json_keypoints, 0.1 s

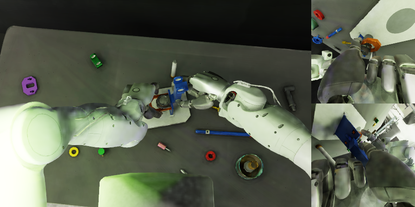R 480 -64 109, -12 72 -69, -99 -17 -1, 24, tips -49 -75 198, -48 -107 197, -29 -73 101, -9 -77 96, 10 -85 87. L 467 1 68, 1 -27 -96, 98 18 -4, 59, tips -52 62 199, -51 132 198, -23 80 98, -2 81 92, 15 86 84. Camera 175 2 1053, 28 0 -96, 0 -100 0
{"right": {"points": [493.6, -150.2, 191.1, 501.3, -60.4, 108.9, 458.0, -67.7, 108.6], "thumb": [-49.2, -74.8, 197.7], "index": [-47.6, -106.8, 197.2], "middle": [-29.1, -73.4, 100.7], "ring": [-9.0, -76.8, 96.0], "little": [10.5, -84.7, 87.1]}, "left": {"points": [465.2, 33.5, 183.7, 505.7, 8.6, 66.6, 427.8, -5.7, 69.5], "thumb": [-52.0, 62.1, 198.7], "index": [-51.3, 132.3, 198.0], "middle": [-23.2, 80.1, 98.1], "ring": [-2.2, 81.1, 92.5], "little": [14.9, 85.8, 84.0]}}

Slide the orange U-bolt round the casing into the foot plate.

{"right": {"points": [493.5, -150.4, 191.0, 489.5, -62.4, 108.9, 469.8, -65.7, 108.7], "thumb": [-49.2, -74.7, 197.7], "middle": [-29.1, -73.3, 100.8]}, "left": {"points": [465.2, 33.3, 183.8, 507.8, 9.0, 66.5, 425.7, -6.1, 69.6], "thumb": [-52.5, 61.0, 198.8], "index": [-51.6, 133.2, 198.0]}}
